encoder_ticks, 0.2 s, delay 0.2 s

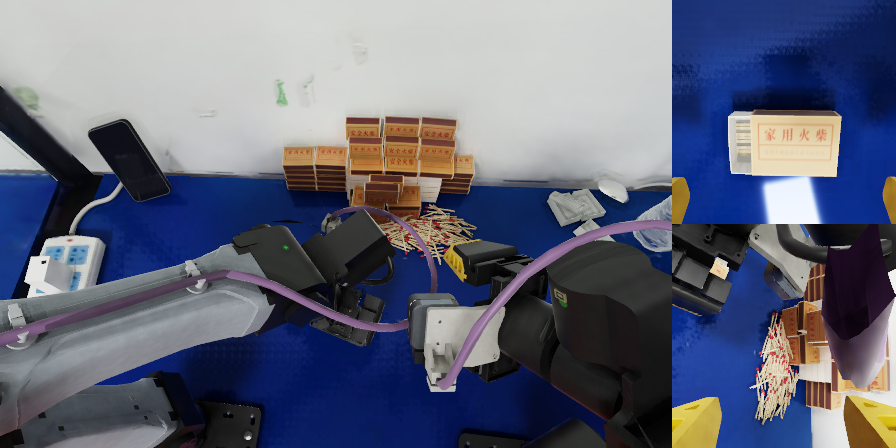R joints 33 33 39 -46 -9 -68, 168 -89 190, 55 55 -63, 74 4 67, 57. L joints -49 80 44 -43 -6 -31, 178 52 44, 20 -7 -98, -30 -96 1, 93. Camera 18 -7 630, 44 10 -89, 11 -99 -6
2424,2423,2491,1525,1943,1275,57,1492,2955,2546,1556,1979,1692,93

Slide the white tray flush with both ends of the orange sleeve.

2424,2423,2491,1525,1944,1276,58,1497,2980,2532,1609,1964,1713,93
